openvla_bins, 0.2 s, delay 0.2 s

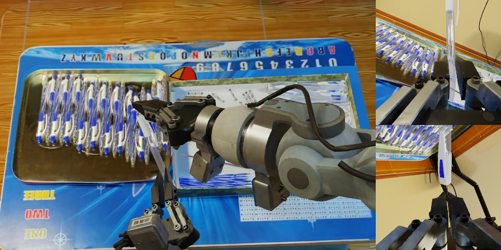R -71 -28 877, -76 -22 61, -64 45 -62, 3. L -36 73 909, -5 -82 57, 91 -27 -31, 9. Camera 916, 0 -51 -86

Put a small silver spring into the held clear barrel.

129 130 128 130 127 129 0 129 128 128 128 128 128 0
